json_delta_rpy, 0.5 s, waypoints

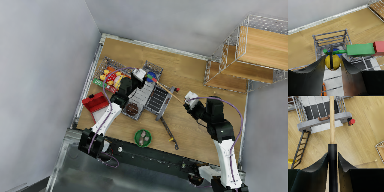R 333 -115 264, 38 58 -72, 88 -46 8, 18. L 475 158 197, 86 -44 -26, -46 -89 2, 30. Camera 172 93 1117, 19 4 -98, 23 -97 0

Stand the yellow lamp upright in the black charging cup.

{"right": {"position": {"x": 1.3, "y": 0.5, "z": 0.9}, "rotation": {"roll": -0.1, "pitch": -0.4, "yaw": -0.1}, "grip": 0.00}, "left": {"position": {"x": 4.9, "y": -1.2, "z": 16.0}, "rotation": {"roll": -0.6, "pitch": -2.4, "yaw": 0.1}, "grip": 0.24}}
